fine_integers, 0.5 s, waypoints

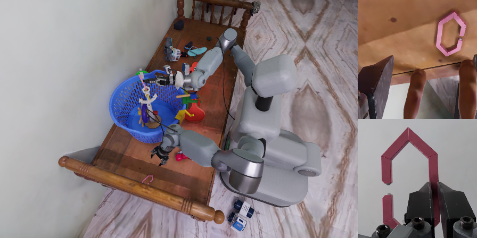R 615 72 467, 85 49 18, 51 -72 -46, 6. L 468 377 161, 34 25 -91, -88 43 -21, 59. Camera 241 638 1180, 16 -49 -86, -95 -31 0
61497,7155,46687,-16433,-298,-17177,620,46835,37704,16109,-14798,22659,389,5866

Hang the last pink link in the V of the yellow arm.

61533,7130,46568,-16425,-239,-17119,0,46400,40306,5424,-11867,20739,3940,5994
